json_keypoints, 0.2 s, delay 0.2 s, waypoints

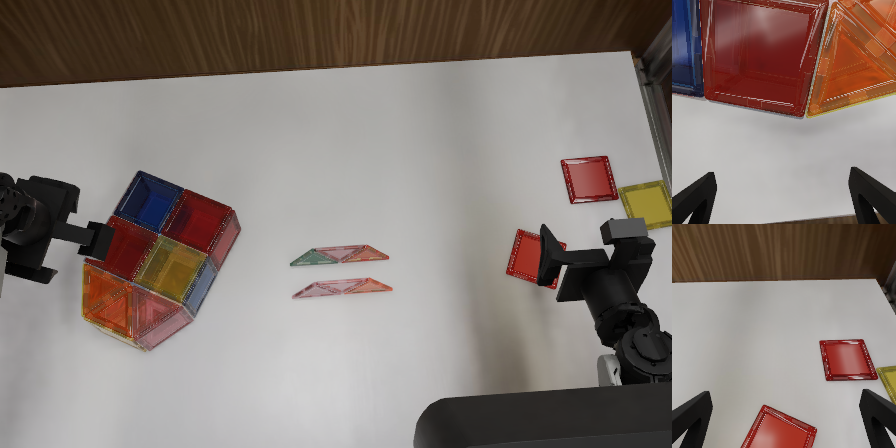R 443 -233 150, 92 2 -39, 1 -100 -3, 89. L 491 457 131, 12 -4 -99, -94 33 -13, 82. Camera 146 111 1002, 36 -3 -93, -8 -100 0
{"right": {"points": [332.3, -236.1, 197.1, 442.1, -178.9, 152.0, 443.2, -287.9, 148.4]}, "left": {"points": [476.7, 462.7, 249.8, 443.6, 474.0, 124.2, 539.0, 440.6, 137.4]}}

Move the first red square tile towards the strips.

{"left": {"points": [477.1, 461.4, 250.0, 443.8, 473.8, 124.4, 540.4, 440.4, 137.7]}}
